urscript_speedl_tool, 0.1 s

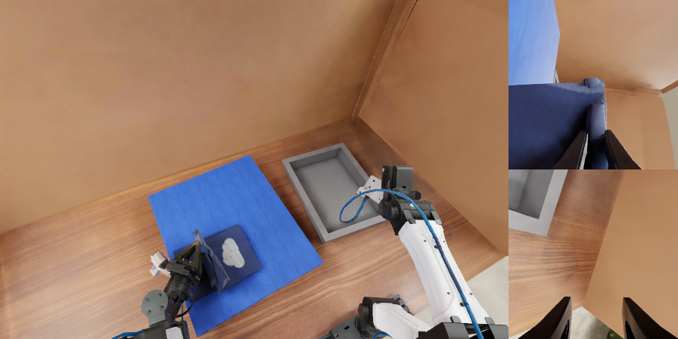R 423 670 396, 57 65 49, 41 -75 52, 33. L -159 728 284, 32 -3 95, -11 -99 0, 12. Camera 905, 0 80 60, 100 0 0

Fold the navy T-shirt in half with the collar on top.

speedl(in_tool([0.000, 0.000, 0.000, 0.01, -0.02, -0.01]), a=5) # right
rq_move(162) # right
speedl(in_tool([0.037, -0.004, -0.048, 0.00, 0.00, 0.00]), a=5) # left
rq_move(255) # left
